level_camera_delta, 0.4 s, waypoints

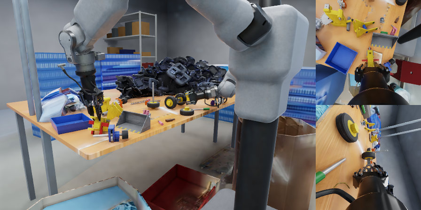R 112 255 1203, -94 26 21, -23 -96 17, 30. L -235 228 748, 9 98 15, 90 -1 -43, 28. Camera 295, 0 23 97, 100 0 0

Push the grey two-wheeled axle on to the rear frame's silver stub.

R502462501499496498470 L505467507508503502473
